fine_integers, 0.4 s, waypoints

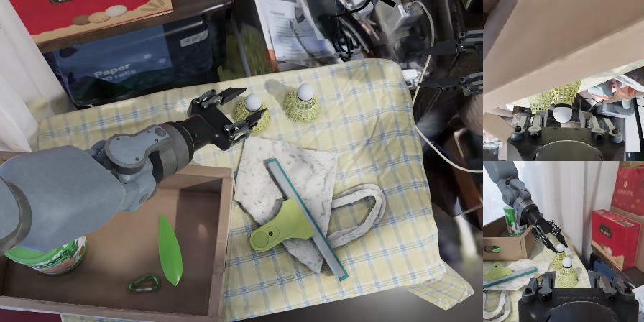R 537 -298 160, 23 90 -36, 97 -26 -3, 49. L 578 -40 68, 43 -75 -50, 86 51 -2, 49. Camera 172 68 1098, 29 -6 -96, -22 -98 0
53725,-29793,15996,-17036,-12758,-11407,4884,57785,-3965,6816,10589,18909,-6380,4880

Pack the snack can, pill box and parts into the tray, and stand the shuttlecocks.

53714,-29786,15989,-17037,-12758,-11414,4983,56312,-1378,11840,10573,18928,-6379,4916
